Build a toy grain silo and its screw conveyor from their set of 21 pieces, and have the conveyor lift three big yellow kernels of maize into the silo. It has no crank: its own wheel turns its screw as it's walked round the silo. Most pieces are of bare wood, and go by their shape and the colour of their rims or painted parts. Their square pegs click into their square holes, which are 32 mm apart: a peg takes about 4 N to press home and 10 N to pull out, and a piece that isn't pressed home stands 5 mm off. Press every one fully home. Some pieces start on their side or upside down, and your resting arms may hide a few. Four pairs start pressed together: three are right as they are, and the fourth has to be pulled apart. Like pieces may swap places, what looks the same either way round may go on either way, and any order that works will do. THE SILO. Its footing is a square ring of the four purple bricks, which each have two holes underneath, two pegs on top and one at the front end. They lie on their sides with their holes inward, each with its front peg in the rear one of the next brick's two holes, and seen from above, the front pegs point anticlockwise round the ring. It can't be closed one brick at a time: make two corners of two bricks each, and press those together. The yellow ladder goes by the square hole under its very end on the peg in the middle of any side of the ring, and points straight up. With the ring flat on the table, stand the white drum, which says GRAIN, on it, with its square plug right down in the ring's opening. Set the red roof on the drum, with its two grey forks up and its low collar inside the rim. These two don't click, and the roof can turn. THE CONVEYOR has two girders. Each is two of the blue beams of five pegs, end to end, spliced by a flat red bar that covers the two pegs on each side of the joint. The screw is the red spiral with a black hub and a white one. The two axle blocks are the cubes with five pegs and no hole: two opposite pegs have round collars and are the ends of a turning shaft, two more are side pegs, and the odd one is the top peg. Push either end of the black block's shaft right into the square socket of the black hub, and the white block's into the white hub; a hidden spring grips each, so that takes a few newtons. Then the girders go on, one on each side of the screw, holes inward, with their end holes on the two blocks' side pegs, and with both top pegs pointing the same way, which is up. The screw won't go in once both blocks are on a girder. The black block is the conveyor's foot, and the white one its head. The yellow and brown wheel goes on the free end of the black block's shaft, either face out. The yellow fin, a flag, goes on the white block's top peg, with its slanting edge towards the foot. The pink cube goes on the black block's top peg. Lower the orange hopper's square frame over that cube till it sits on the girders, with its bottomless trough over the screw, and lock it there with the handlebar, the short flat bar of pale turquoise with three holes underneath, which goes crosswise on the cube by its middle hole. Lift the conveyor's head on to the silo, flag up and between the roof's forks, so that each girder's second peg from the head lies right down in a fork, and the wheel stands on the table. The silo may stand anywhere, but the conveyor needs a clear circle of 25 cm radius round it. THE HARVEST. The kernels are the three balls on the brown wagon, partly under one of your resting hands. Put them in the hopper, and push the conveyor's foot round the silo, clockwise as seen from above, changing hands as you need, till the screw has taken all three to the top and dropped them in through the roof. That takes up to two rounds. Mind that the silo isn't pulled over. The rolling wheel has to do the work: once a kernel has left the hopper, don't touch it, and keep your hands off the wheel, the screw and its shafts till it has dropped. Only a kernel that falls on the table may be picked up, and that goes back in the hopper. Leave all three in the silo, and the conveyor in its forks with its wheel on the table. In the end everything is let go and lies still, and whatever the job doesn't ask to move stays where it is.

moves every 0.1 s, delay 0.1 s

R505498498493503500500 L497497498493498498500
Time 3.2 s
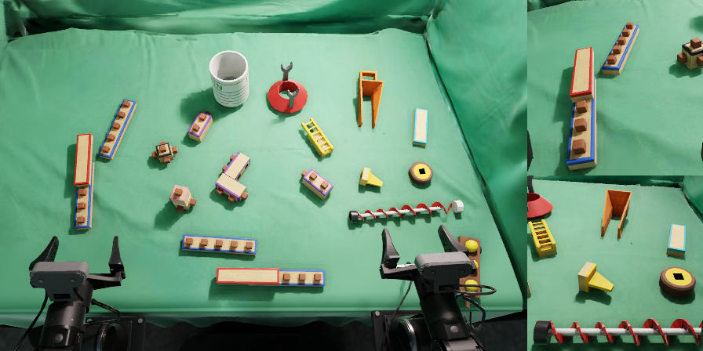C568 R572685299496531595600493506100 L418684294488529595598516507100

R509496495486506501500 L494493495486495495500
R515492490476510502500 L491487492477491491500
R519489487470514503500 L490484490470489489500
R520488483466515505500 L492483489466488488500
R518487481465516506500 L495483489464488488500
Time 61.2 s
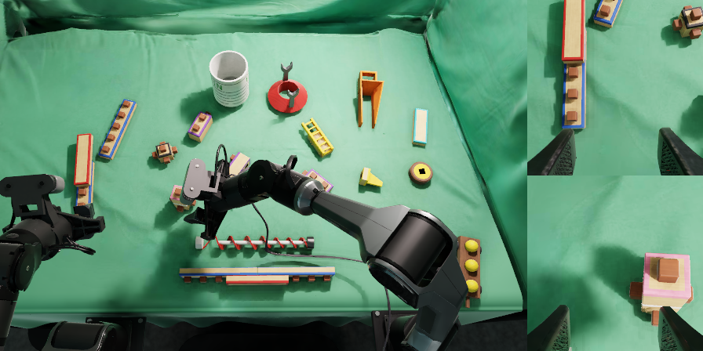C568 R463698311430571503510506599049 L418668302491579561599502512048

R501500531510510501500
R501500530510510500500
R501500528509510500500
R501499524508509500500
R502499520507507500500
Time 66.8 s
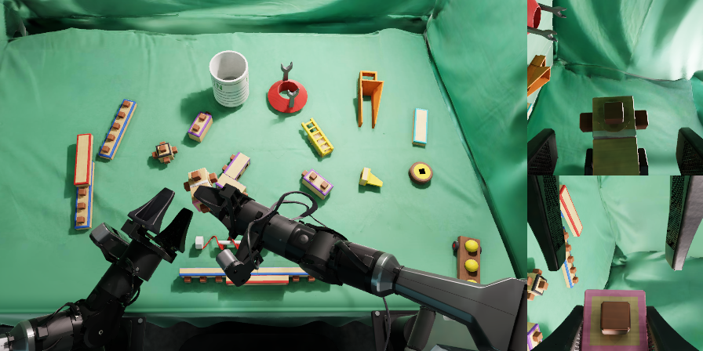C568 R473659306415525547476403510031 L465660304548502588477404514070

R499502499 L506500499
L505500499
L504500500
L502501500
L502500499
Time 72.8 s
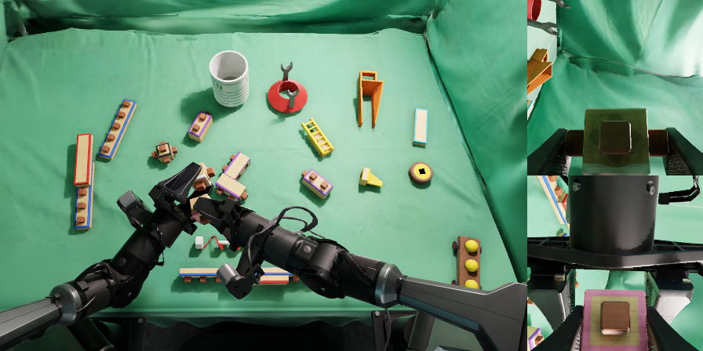C568 R473658302415525546477403509031 L474662318552504585478404518054

R509503509495505502490 L491505510496496504490
R518507519490511505490 L482511521492491509490
R533513531484519509490 L470528528484487516490
R543517539479524512490 L462544530477485520490
R551517542478528515490 L457557522469487521490
R554516541478530516490 L458563513465490520490
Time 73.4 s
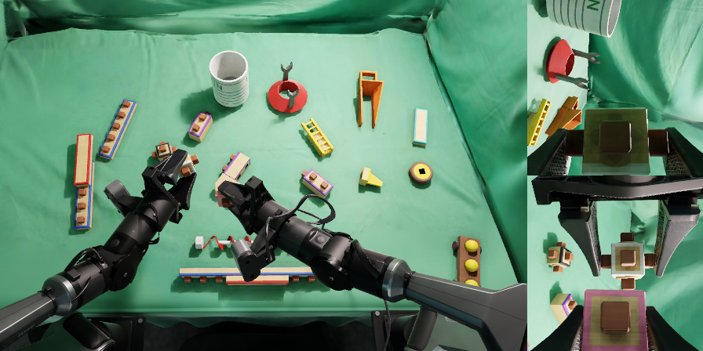C568 R485664312424529559487406531031 L463670327537526590488406532054

R558517537480531517490 L463567497461495516490
R560518534481532518490 L468568485458498512490
R562519529482533519490 L477564472457502505490
R564520526483533519490 L484558463457505501490
R565520520485533519490 L496547454458509493490
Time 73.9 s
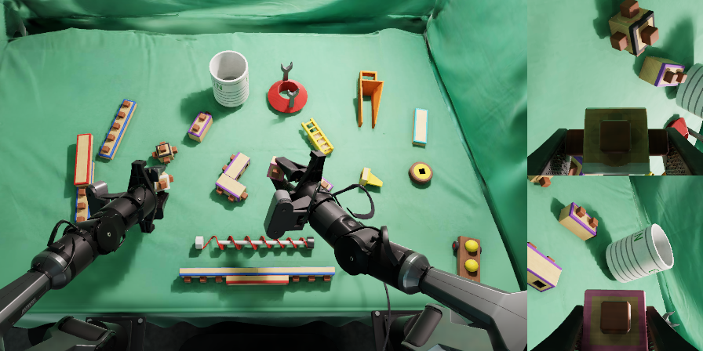C568 R510674328449537578526421555031 L447696324522573564498434575054

R566521516486533519490 L503538450459510487490
R567522510487534519490 L512524449462511480490
R567522506488535519490 L518512450465510475490
R566523501489535518490 L523499455470510471490
R566523497490535518490 L525490460474509468490
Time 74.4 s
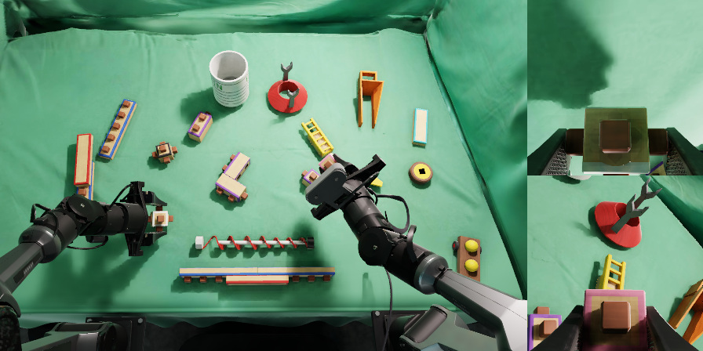C568 R541685333482548586573447544031 L449709304548587515498484599054

R565524491491535518490 L521497471481506472490
R564524486492536518490 L517508480487504478490
R562524481493536517490 L512514488493503486490
R560524477494536516490 L510515490495502491490
R558524472495537516490 L508508491497501494490
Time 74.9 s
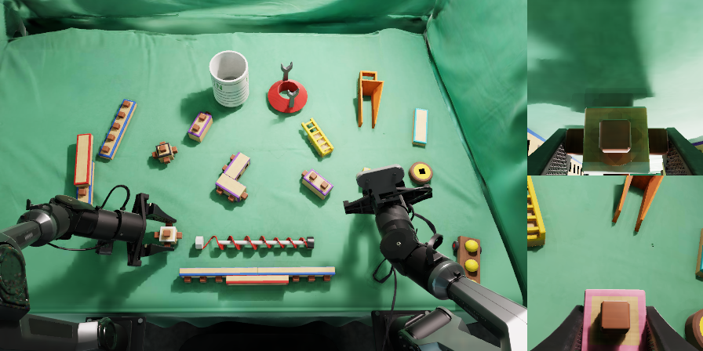C568 R565695328510557581595470510031 L453712298567574500501499600054

R555524468495537516490 L506503492497500496490
R550524464496537515490 L505502492497500498490
R546524462497536514490 L505502492497500498490
R533529471498526509490 L505502492497500498490
R522533480499517505490 L505502492497500498490
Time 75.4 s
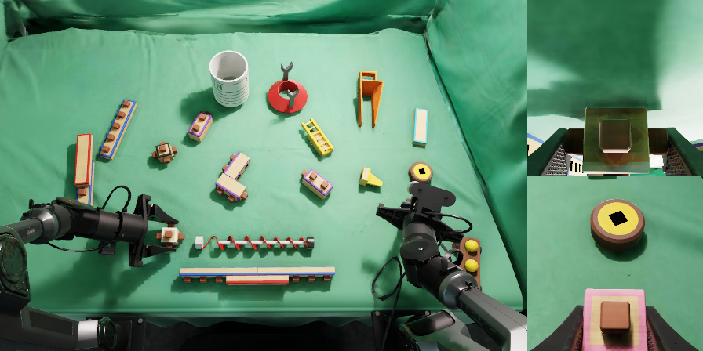C568 R588706313536569563590492458031 L454713298569572500501499600054

R511529491500508502490 L504502492497500498490
R504522498 L503502493
R501512502 L502501495
R501505502 L501501495
R501502501 L501501496
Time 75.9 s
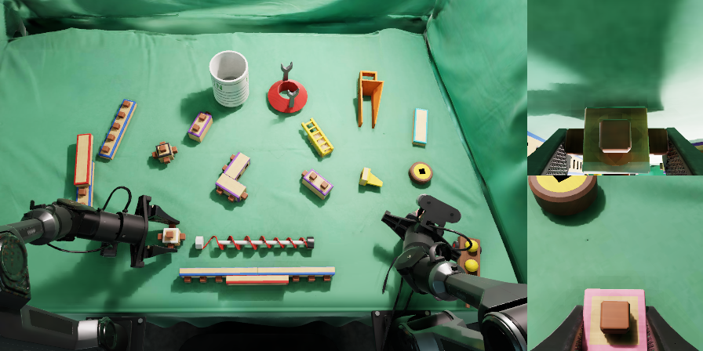C568 R590714311538570561587495450031 L455713298570571500500500600054

R501502499499498498490 L501501496
R502502499498499498490 L501501496
R502502499498499498490 L501501496
R501502499 L501501496
R501502499 L501501496
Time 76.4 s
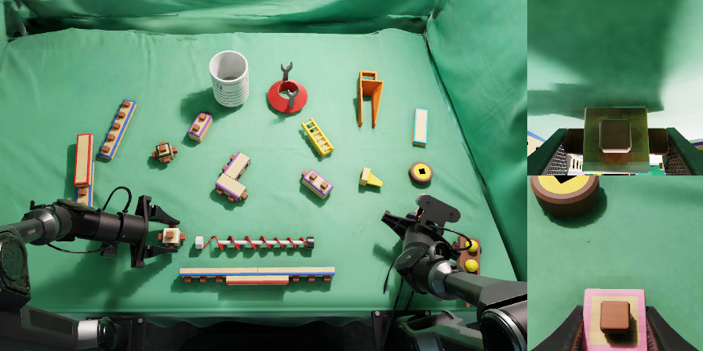C568 R590714311539569561587494451031 L455713298570571500500500600054

R501502499 L501501496
R500502499 L500501497
R500502499 L500501497
R500502499 L500501497
L500501497
L500501497
L500501497
L500501497
L500501497
L500501497
L500501497
R500500500500500500518 L500501497499501500520
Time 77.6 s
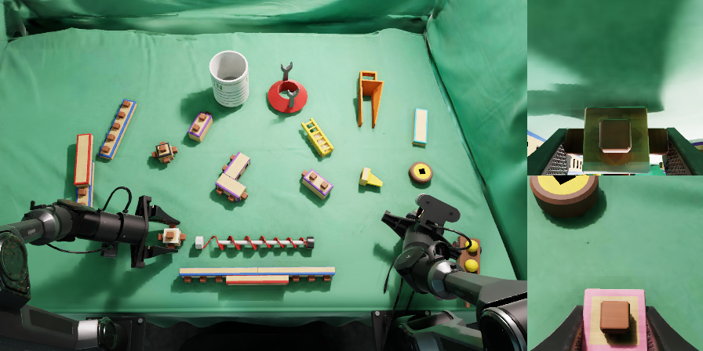C568 R590714312539569561587494452031 L455713298571571500500500600054

R500500499500500500518 L500501497499501500520
R500500500500500500514 L500500498500501500515
R499498501 L500497504
R499498501 L500496507
R499498501 L499496507
